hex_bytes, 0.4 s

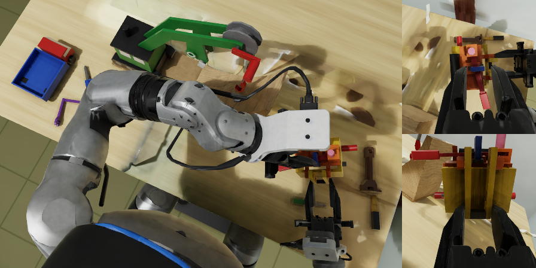R 223 591 33, -1 -7 100, 90 -44 -2, 28. L 172 491 77, 86 51 -9, -7 -7 -100, 27. Camera 712, 0 98 21, 100 0 0

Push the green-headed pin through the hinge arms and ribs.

827A2C86669B7CF7C6CB459F8F59517D778E857AD7
